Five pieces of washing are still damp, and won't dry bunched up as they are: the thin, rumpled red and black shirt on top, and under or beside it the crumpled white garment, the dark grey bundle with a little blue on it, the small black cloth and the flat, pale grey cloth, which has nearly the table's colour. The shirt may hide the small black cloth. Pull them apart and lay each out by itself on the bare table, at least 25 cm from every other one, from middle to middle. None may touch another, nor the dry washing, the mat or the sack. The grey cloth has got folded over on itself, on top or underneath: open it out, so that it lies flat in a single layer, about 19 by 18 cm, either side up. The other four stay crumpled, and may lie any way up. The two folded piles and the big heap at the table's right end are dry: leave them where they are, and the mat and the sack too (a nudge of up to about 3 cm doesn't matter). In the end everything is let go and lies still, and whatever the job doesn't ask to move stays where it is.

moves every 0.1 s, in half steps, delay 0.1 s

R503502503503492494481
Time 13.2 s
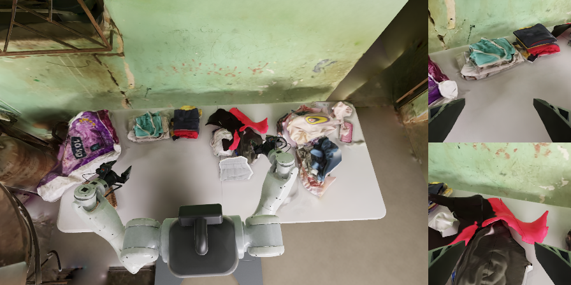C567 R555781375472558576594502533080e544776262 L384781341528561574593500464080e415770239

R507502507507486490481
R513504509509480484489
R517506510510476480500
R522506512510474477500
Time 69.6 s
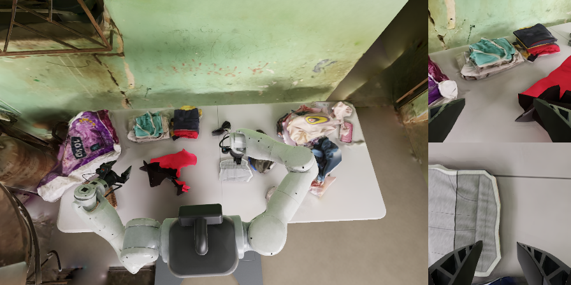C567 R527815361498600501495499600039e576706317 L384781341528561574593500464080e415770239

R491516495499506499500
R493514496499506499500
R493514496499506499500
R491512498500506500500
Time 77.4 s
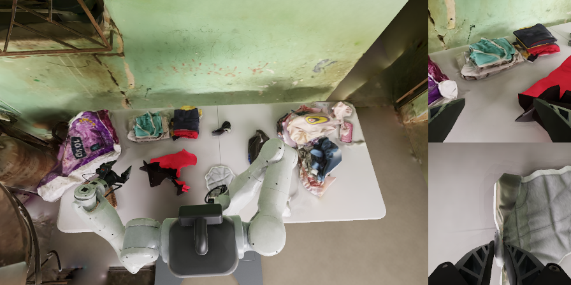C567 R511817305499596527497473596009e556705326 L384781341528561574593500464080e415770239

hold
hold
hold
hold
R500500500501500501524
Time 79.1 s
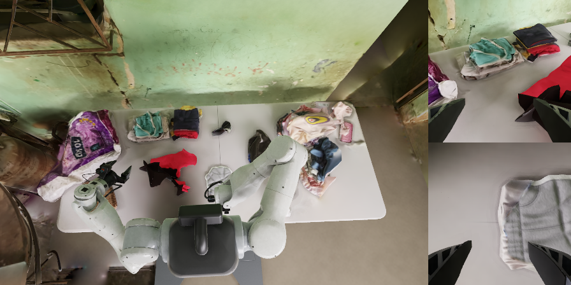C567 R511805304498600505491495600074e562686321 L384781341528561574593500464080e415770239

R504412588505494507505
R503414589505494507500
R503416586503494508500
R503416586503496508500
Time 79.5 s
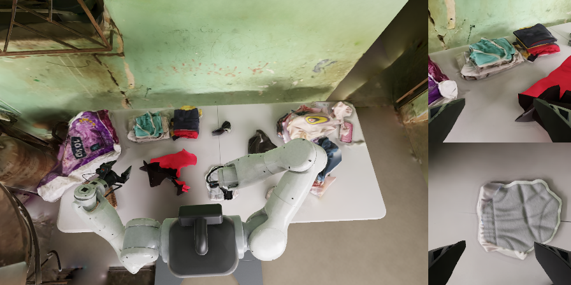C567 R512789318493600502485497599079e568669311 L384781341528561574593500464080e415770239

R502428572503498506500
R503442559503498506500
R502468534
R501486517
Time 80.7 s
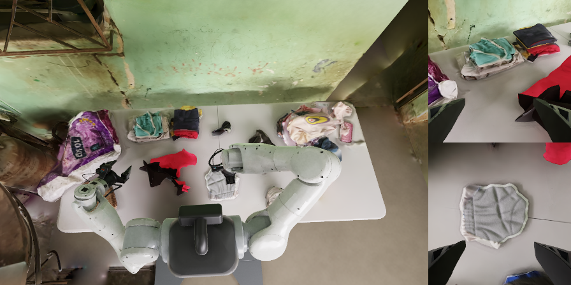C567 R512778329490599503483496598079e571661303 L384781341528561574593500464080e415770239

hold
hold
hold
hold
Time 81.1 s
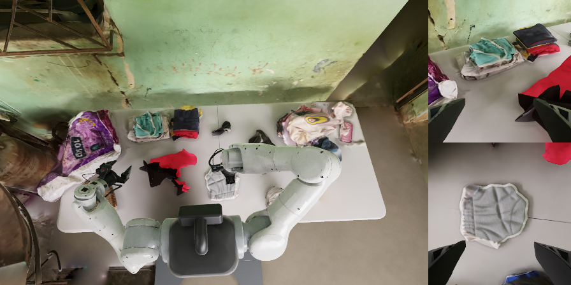C567 R512778329490599503483496598079e571661303 L384781341528561574593500464080e415770239

done
